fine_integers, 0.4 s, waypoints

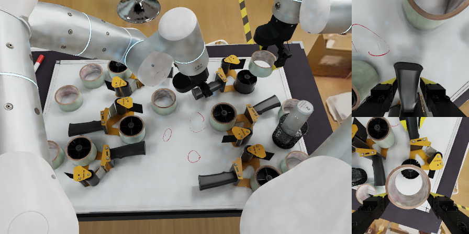R 828 -352 142, -3 2 -100, 96 30 -2, 82. L 766 -128 53, 14 -27 -95, 89 45 0, 47. Camera 156 -15 894, 51 -1 -86, -2 -100 0
82781,-35228,14172,-18450,-25018,19,8163,76623,-12812,5335,15003,24455,-2342,4708

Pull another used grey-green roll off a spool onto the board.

83368,-42969,13694,-19074,-24836,30,4790,76549,-12764,5899,14875,24513,-2387,6618
